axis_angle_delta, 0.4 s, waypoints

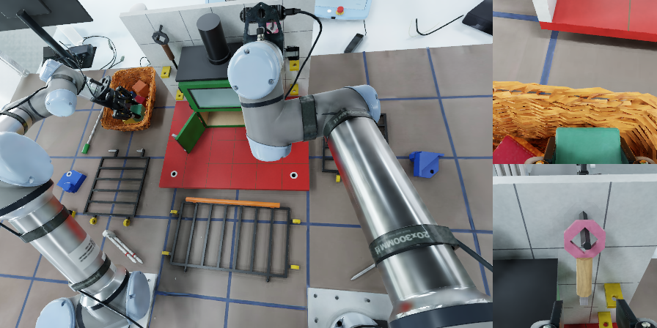R 669 -140 394, 77 -1 -64, 0 -100 1, 46. L 723 425 77, 9 -46 -88, -99 -16 -1, 50. Camera 160 -198 895, 37 18 -91, 7 -98 -16

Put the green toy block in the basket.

right position: 0.0 0.0 0.0; gripper: 4.6
left gripper: 6.5
